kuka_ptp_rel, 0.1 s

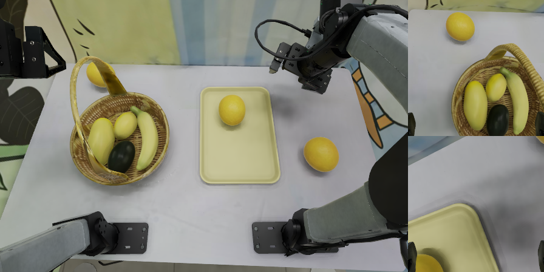R joints -5 99 78 -49 -8 20, 393 -240 117, 35 12 -93, -35 -90 -24, 98. L joints 13 77 99 -84 7 11, 275 273 308, 49 -2 -87, 0 -100 2, 98. Camera 34 -15 577, 38 1 -92, -1 -100 -1

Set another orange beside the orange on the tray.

R: PTP_REL {A1 -2.47, A2 3.38, A3 4.10, A4 -0.74, A5 0.34, A6 2.79}
R: GRIP(98.1)
L: GRIP(98.2)
